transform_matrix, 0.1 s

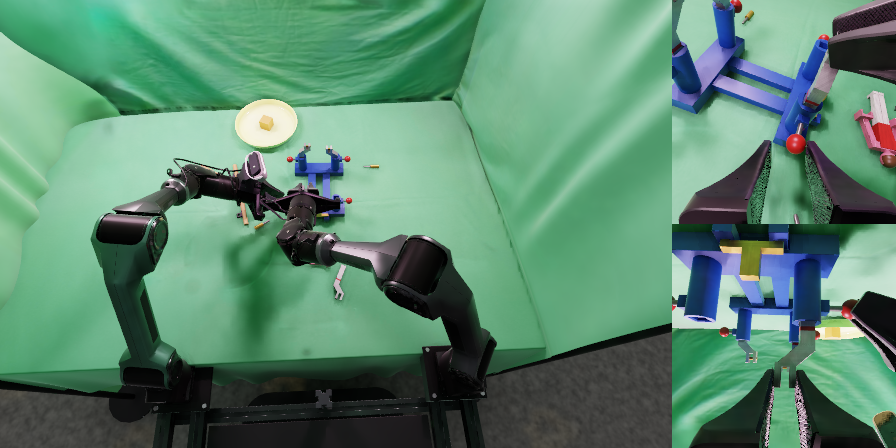R 391 12 126, 87 -3 -50, 2 100 -3, 16. L 404 80 61, 7 -81 -58, -95 -23 21, 29. Camera -89 -36 883, 45 -2 -89, -3 -100 1
right matrix: -0.497 0.024 0.867 0.391 -0.011 0.999 -0.035 0.012 -0.867 -0.027 -0.497 0.126; gripper: 0.016
left matrix: 0.309 -0.948 0.070 0.404 -0.536 -0.235 -0.811 0.080 0.785 0.213 -0.581 0.061; gripper: 0.029

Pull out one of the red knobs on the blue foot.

right matrix: -0.498 0.024 0.867 0.392 -0.011 0.999 -0.035 0.012 -0.867 -0.027 -0.497 0.126; gripper: 0.002
left matrix: 0.307 -0.950 0.054 0.400 -0.536 -0.219 -0.815 0.074 0.786 0.222 -0.577 0.059; gripper: 0.030
